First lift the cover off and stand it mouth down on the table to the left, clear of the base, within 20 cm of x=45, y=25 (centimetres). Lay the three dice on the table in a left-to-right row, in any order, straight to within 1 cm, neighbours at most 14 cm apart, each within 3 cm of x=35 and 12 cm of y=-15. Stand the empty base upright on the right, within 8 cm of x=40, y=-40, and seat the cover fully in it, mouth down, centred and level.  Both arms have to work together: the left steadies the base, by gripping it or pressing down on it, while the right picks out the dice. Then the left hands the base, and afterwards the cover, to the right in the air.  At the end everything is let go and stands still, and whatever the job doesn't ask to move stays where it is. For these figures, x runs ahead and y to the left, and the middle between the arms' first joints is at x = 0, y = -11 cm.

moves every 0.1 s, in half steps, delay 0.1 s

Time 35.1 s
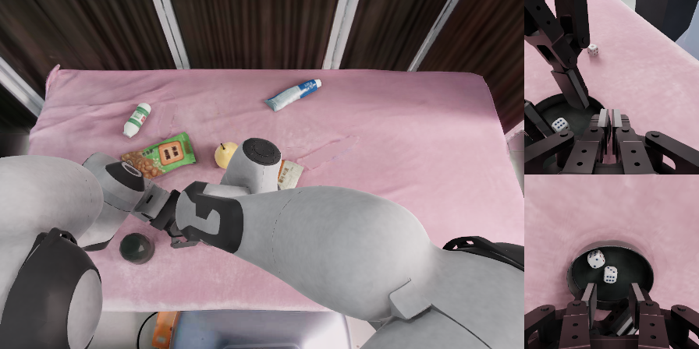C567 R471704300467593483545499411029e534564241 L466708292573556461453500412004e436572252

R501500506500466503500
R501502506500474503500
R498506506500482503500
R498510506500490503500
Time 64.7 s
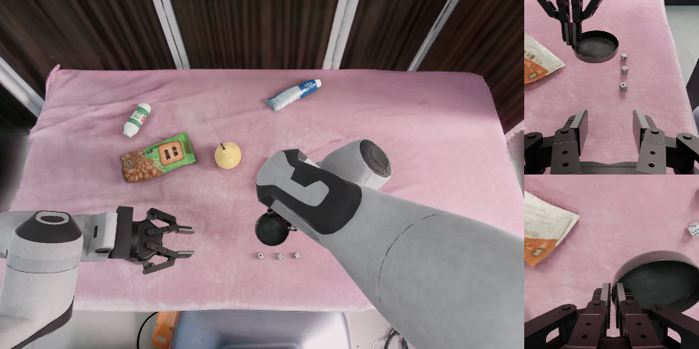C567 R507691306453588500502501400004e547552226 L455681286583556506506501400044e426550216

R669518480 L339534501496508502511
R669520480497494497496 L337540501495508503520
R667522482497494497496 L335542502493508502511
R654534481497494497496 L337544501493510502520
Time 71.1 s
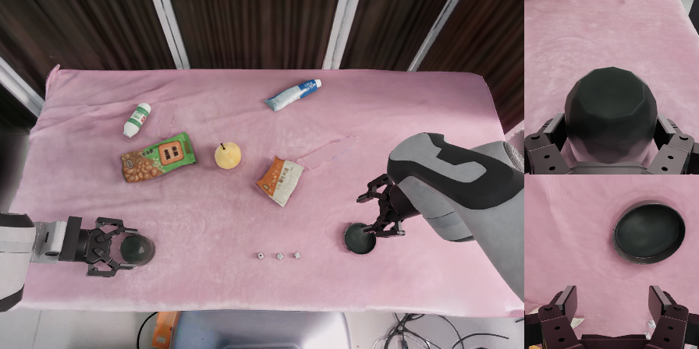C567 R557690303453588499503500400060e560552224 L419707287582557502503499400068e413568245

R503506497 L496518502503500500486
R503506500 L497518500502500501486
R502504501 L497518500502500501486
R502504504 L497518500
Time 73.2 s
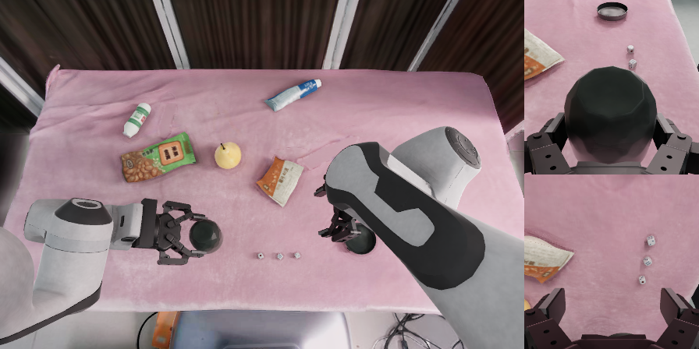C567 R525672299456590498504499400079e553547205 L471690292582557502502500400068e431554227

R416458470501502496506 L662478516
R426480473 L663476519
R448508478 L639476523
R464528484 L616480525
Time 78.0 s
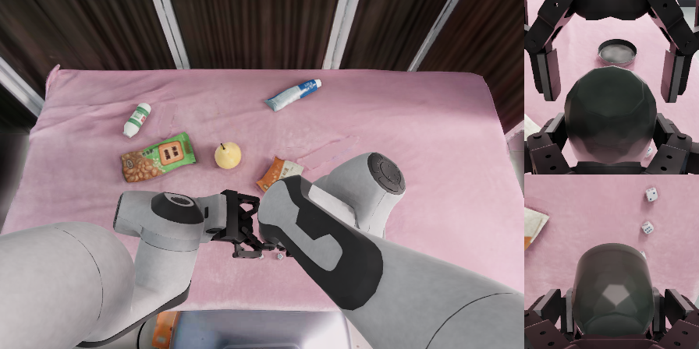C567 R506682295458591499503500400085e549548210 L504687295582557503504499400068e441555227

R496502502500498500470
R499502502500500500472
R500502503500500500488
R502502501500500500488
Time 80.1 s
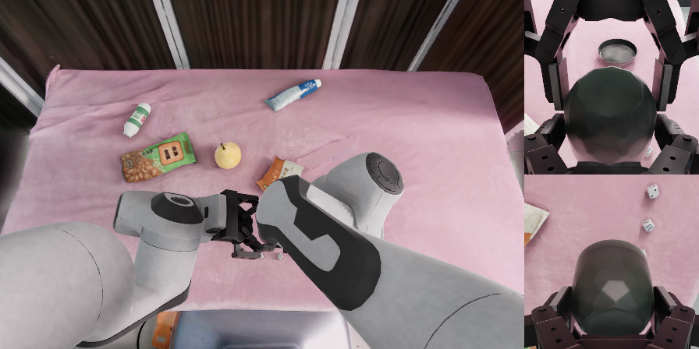C567 R506682295458591499503500400067e549548210 L504687295582557503504499400079e441555227

hold
R499496502
R500494500
R498494499
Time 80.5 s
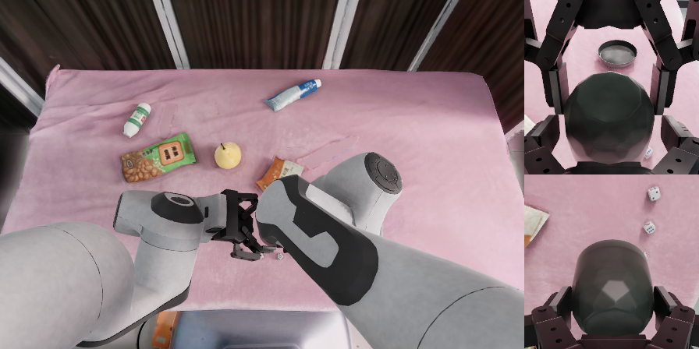C567 R506683295458591499503500400067e549548211 L505686295582557503504500400084e441555227

R500496497 L498504499
R500496497 L498504499
R500496497 L498504499
R500496497 L498504499
R500496497
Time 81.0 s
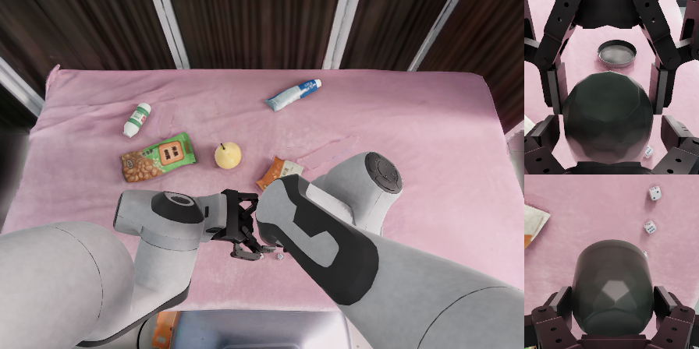C567 R506683295458591499503500400067e549548211 L505687295582557502503500400084e441555227

R500496497 L479490501
R500496497 L459476500
R524498496497500500490 L430458500
R548500498494500501490 L412440498
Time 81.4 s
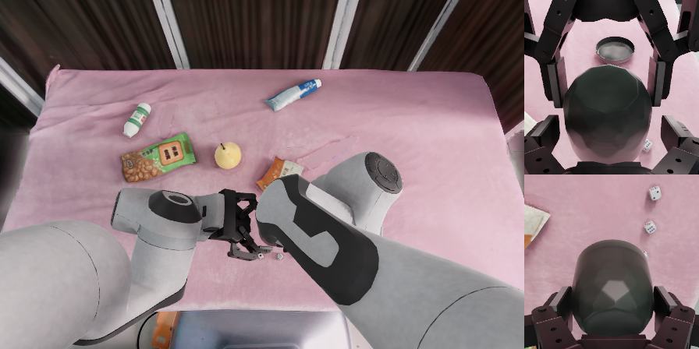C567 R506683295458591499503500400067e549548211 L502687295581558501501500400084e440554226

R595506497487500500490 L384420493500494497500
R633510498484498500490 L365410482500494497500
R662514498480496499490 L350406475500494497500
R672516498478494498490 L345406472500494497500
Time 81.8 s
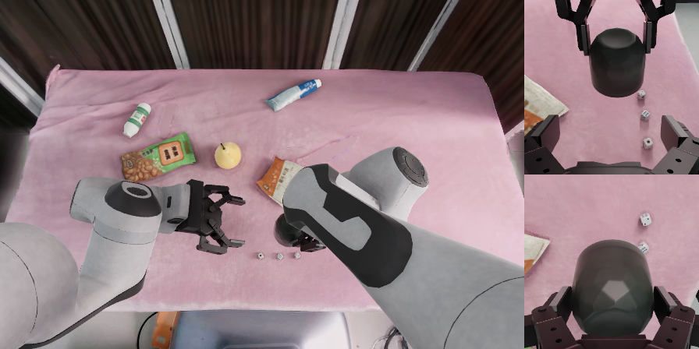C567 R518683295456590495501494400067e551548212 L485680297581558500500500400084e434552221

R671520500477494497490 L347408473500494497500
R666526502477494497490 L352412475500494497500
R655538503477492497490 L380424479500494497500
R647550504477492497490 L406436483
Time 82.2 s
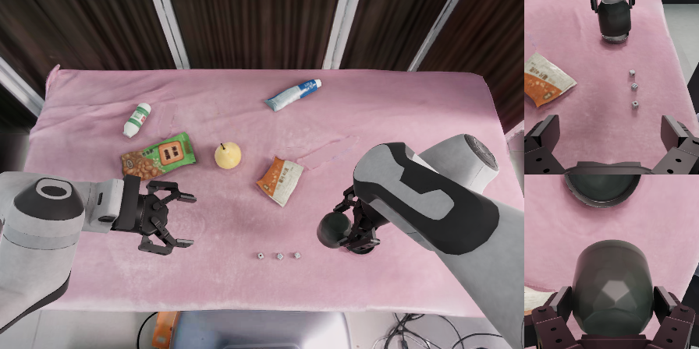C567 R546684295454588486500484401067e557549217 L457668295582558501501500400084e426548211

R610568504480490496490 L450456488
R577580504485490496490 L482470493
R541576500488490496490 L504480495
R521566496491490495490 L509482495
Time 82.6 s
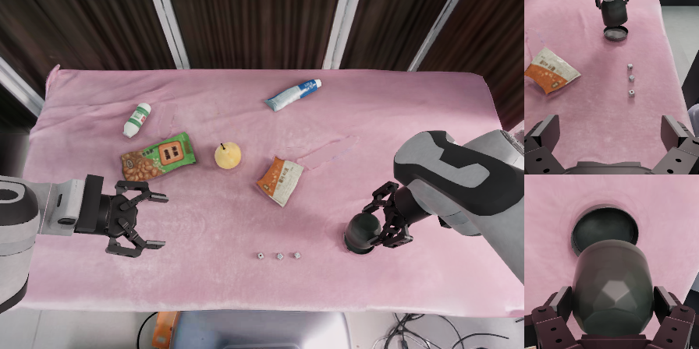C567 R559690295454587482500479402067e561552225 L450664294582557502503500400084e424548207

R514550499495490493490 L509484495
R512538502498492493490 L508484496
R509524502499492494490 L508484496
R506518502498492496490 L507486495
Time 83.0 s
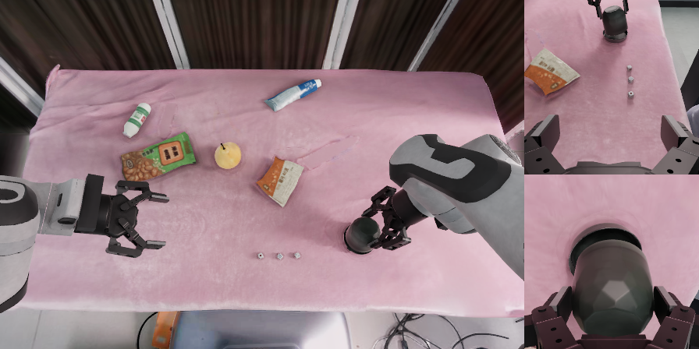C567 R561696295454586479501477403067e562555231 L450663294582557502503499400084e424548206

R504514501498494496490 L504490495
R504514501498494496490 L502496494
R504516501498494496490 L501502493
R504516501498494496490 L499506494
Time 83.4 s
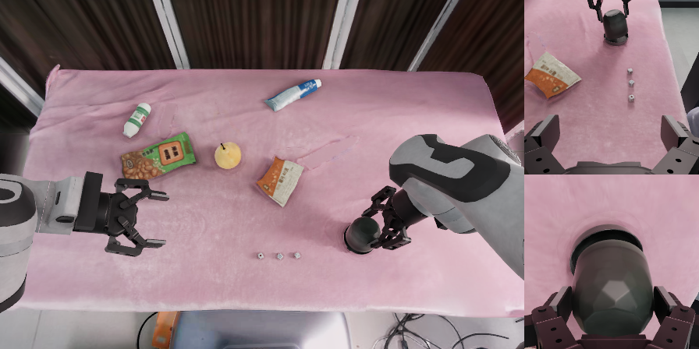C567 R561696295454586479501477403067e562555231 L451661294582557502503500400084e424547205

R506516499498494496490 L500506497
R506512499498494496490 L499504502
R507508498 L497502503
R506502499 L497502503
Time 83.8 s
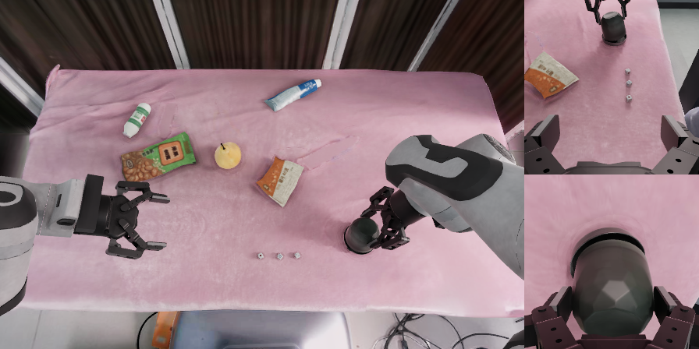C567 R561698295456587477503476403067e562556233 L451662293582557502503499400084e424547204

L497502503
L497502503
L497502503
L497502503
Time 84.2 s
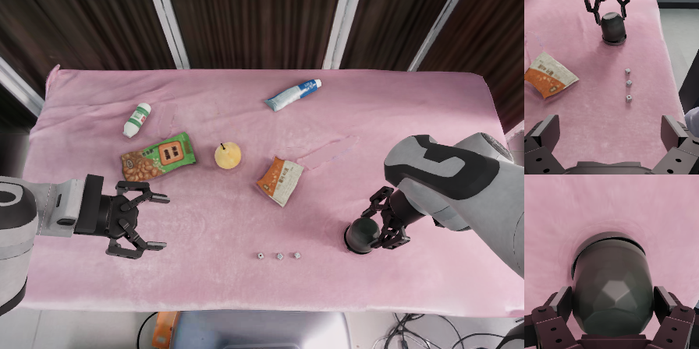C567 R561699295457587477504476403067e562556233 L451662293582557502503499400084e424547204

L497502503
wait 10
R497498500
R495500503503500500490
R495502506506500499490
R495504509508500499490
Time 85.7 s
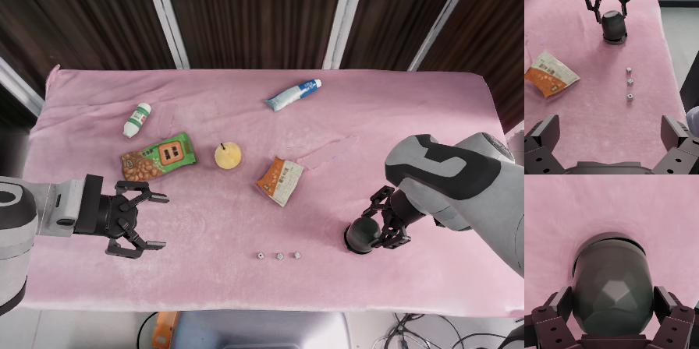C567 R562698296457587477503476403067e562556233 L451662293582557502503500400084e424547204

R495506509513500500490
R492508506517500501490
R490510500523500501490
R487510497526502503490
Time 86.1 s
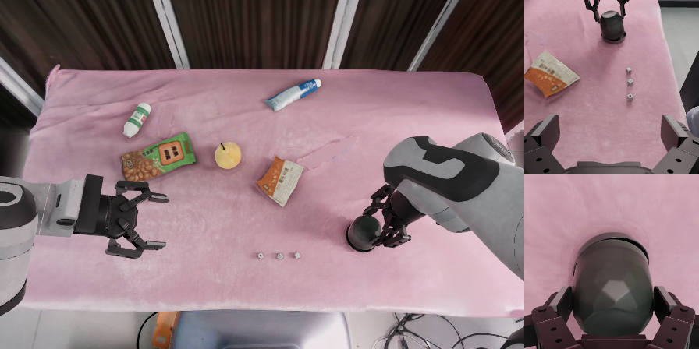C567 R562699297459589481504480402067e562556233 L451662293582557502503500400084e424547204

R486510491527502504490
R487508487527502504490
R489508486526502503490
R490508484523502503490
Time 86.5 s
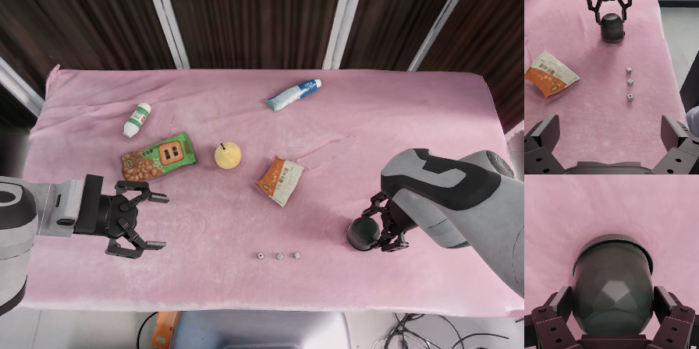C567 R562701296459591491504492400067e561554230 L451662293582557502503500400084e424547204

R490506487516504503490
R492504491510504503490
R491502495507504504490
R492502501505502504490
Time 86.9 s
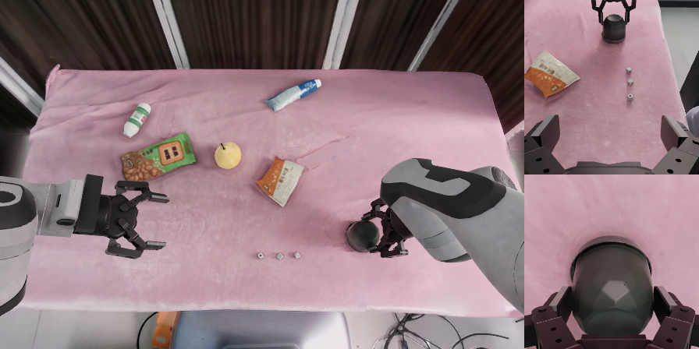C567 R562702294459591496504498400067e561553228 L451662293582557502503500400084e424547204

R493502502505502504490
R492502504505502504490
R493502502505502504490
R496502502
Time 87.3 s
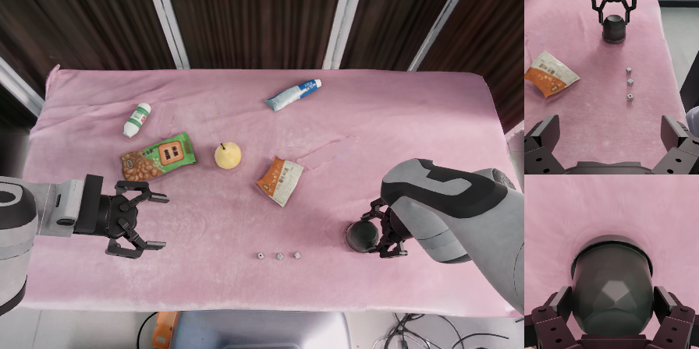C567 R561702294458591497504499400067e561553227 L451662293582557502503500400084e424547204

R498502499
hold
hold
hold
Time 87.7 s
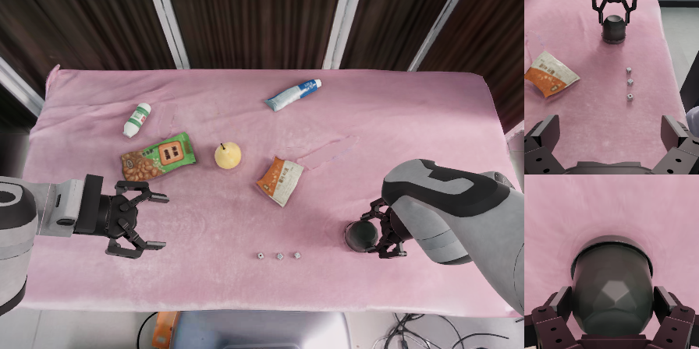C567 R561702294457590499503500400067e561553227 L451662293582557502503500400084e424547204

hold
R500502500500500500518
R500502500500500500518
R500502500500500500518
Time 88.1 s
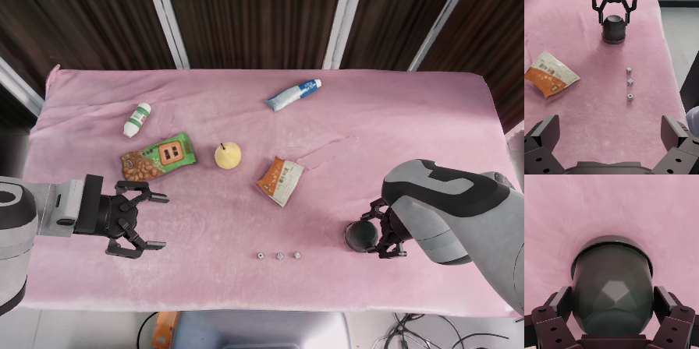C567 R561702294457590499503500400072e561553227 L451662293582557502503500400084e424547204

R500502500500500500508
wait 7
R506486499
R511472496
R524446496
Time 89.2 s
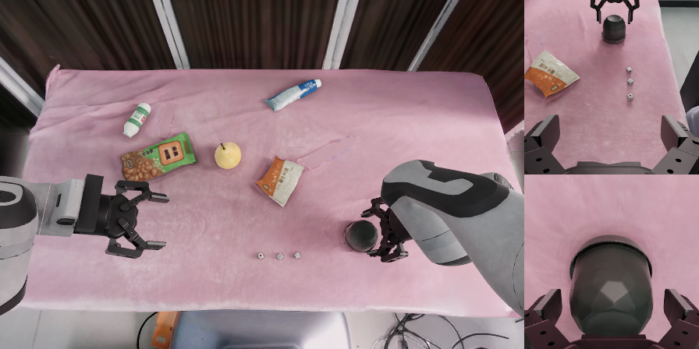C567 R561702294457590499503501400085e561553227 L451662293582557502503500400084e424547204

R533420494
R542402493
R548394495
R543404494
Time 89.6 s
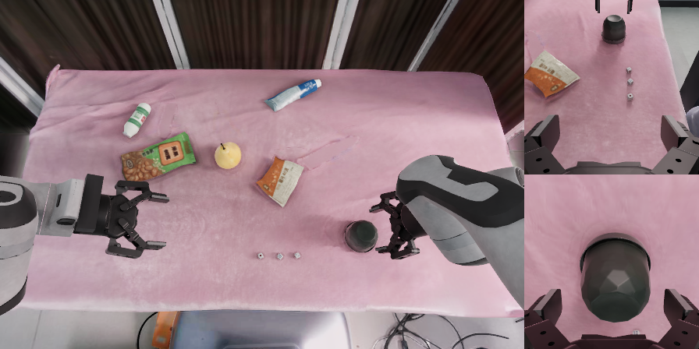C567 R565693295457590501503503400085e561551221 L451662293582557502503500400084e424547204

R539418493494500498500
R526448490493500496500
R516474487491500495500
R510490485491498495500
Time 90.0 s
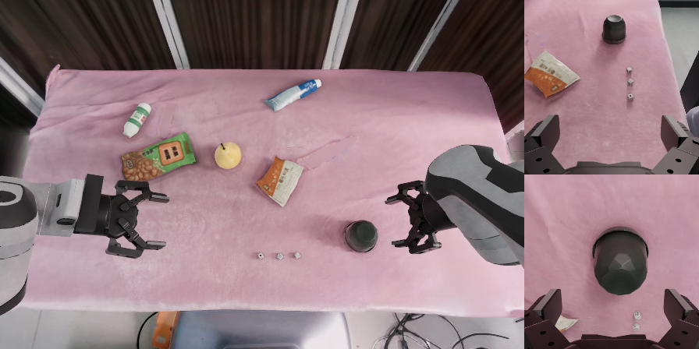C567 R569681297456590503502505400085e561548212 L451662293582557502503500400084e424547204

R507498485490498497500
R507498485490498497500
R507498485490498497500
R509498489493498496500
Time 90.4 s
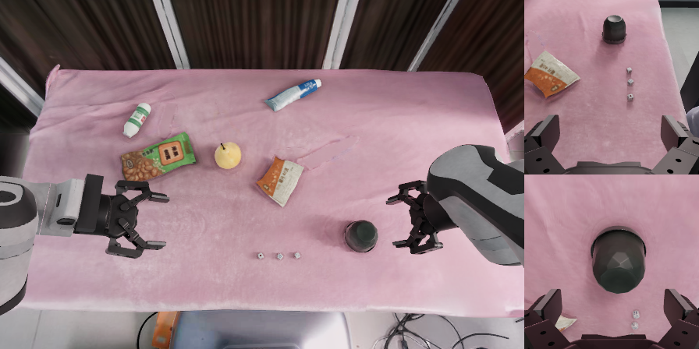C567 R569681295457590501503502400085e561548211 L451662293582557502503500400084e424547204

R507496495
R503496500
R502498501
hold
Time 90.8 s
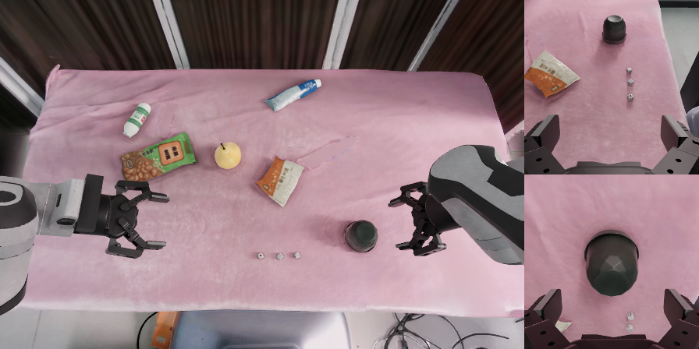C567 R571681295457590499503500400085e561548211 L451662293582557502503500400084e424547204

hold
hold
hold
hold
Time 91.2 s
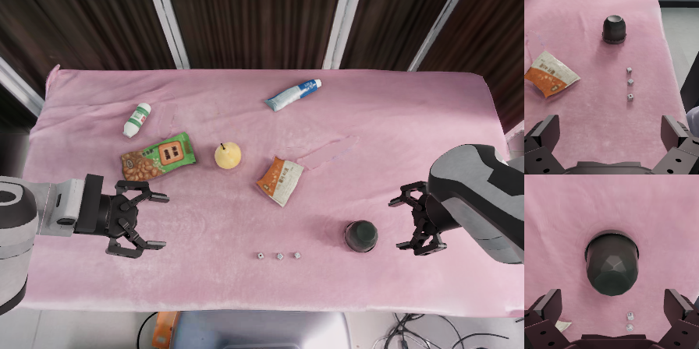C567 R570681295458591499503500400085e561548211 L451662293582557502503500400084e424547204

hold
hold
hold
hold
